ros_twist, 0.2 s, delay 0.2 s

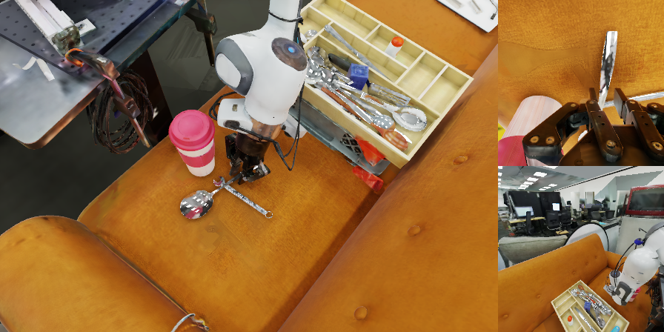R 406 -56 25, -12 -34 -93, 95 -32 -1, 27. Camera 611 -325 730, -25 38 -89, 85 53 -1

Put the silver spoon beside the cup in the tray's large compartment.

twist: {linear: {x: -0.002, y: 0.003, z: -0.001}, angular: {x: 0.00, y: 0.00, z: 0.00}}
gripper: {position: 0.027}
